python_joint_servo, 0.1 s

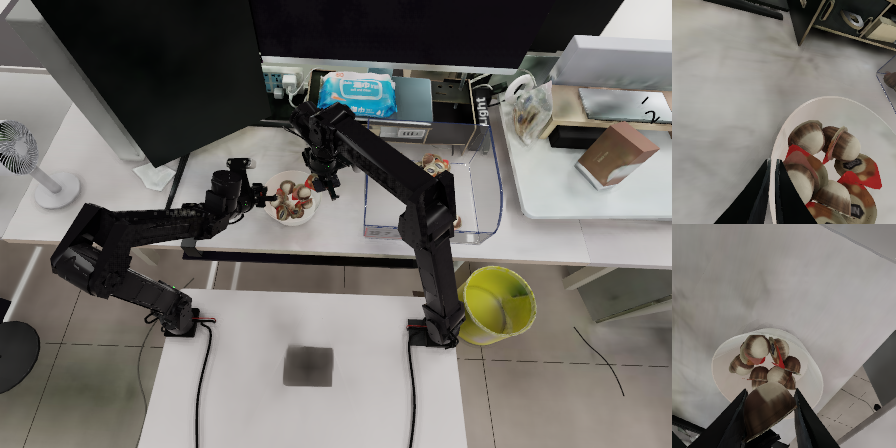R joints 43 118 112 -72 1 110, 328 -2 136, 13 12 -98, -91 -38 -17, 33. L joints -24 83 29 19 1 -22, 346 148 57, 73 -35 -59, -19 -93 32, 5. Camera -177 -49 890, 46 0 -89, 4 -100 2
right.servo_j([0.746, 2.062, 1.956, -1.264, 0.018, 1.919])
right.gripper.move(0.033)
left.servo_j([-0.422, 1.452, 0.513, 0.330, 0.010, -0.375])
left.gripper.move(0.005)

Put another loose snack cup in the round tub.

right.servo_j([0.793, 2.111, 1.840, -0.986, -0.022, 1.891])
right.gripper.move(0.012)
left.gripper.move(0.000)
